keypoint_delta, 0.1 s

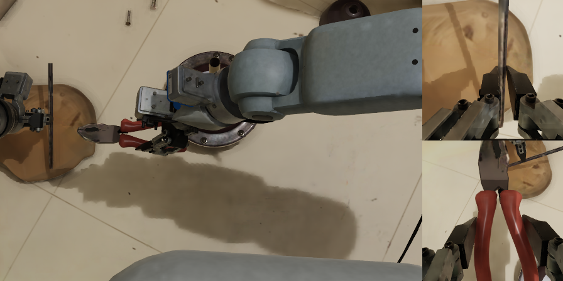R -115 952 230, -62 78 -4, 1 6 100, 50. L -307 1097 294, 23 94 25, 97 -20 -13, 9. Camera 1198, 0 97 22, 100 0 0

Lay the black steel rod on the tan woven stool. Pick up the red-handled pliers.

R491523499502499527495493443 L485507511477509481493504476
